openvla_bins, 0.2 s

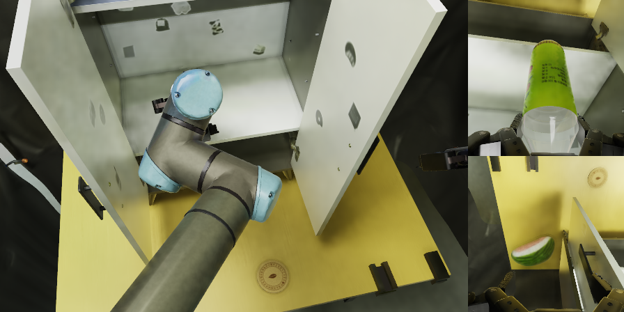R 375 2 679, -11 5 99, -98 16 -11, 88. L -114 -127 866, -20 -11 97, -95 26 -17, 63. Camera 1199, 0 -53 -85

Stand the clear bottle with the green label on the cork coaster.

128 128 128 128 128 128 255 135 139 105 128 128 128 182
